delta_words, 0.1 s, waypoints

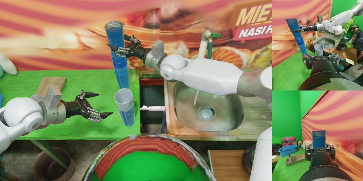R -130 607 700, -80 1 60, 60 3 80, 72. L -155 679 425, 66 58 48, 58 0 -81, 101. Camera 936, -5 82 58, 100 6 0

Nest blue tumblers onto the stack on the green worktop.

R right 1 down 12 away 1 tipaway 2 close 17 L right 0 tipaway 0 open 1
